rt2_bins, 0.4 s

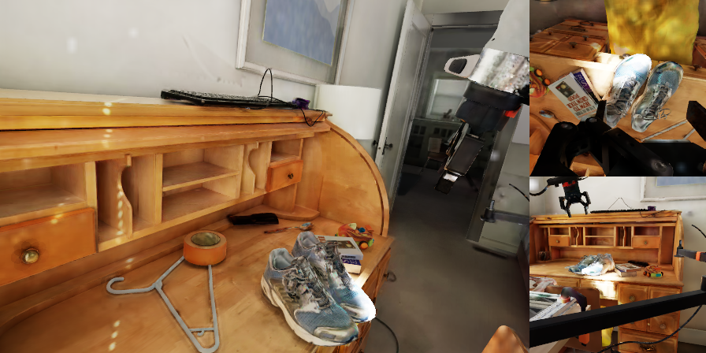R 366 -145 339, 22 -13 -97, -4 99 -14, 83. Camera 362 466 456, 50 -83 -26, -84 -54 10

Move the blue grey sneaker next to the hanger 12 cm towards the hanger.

0 154 137 103 133 127 116 0
